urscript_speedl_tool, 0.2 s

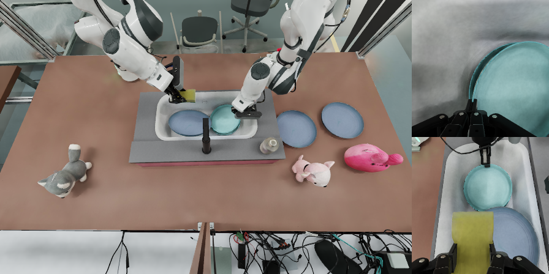R -113 625 430, 44 89 10, 4 9 -100, 44. L 181 819 424, -3 100 -1, -100 -3 0, 3. Camera 937, -2 94 34, 100 2 0

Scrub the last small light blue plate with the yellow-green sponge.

speedl(in_tool([-0.001, 0.001, -0.001, 0.00, 0.00, 0.00]), a=5) # right
rq_move(242) # right
speedl(in_tool([0.001, 0.000, 0.006, 0.00, -0.01, 0.00]), a=5) # left
rq_move(255) # left
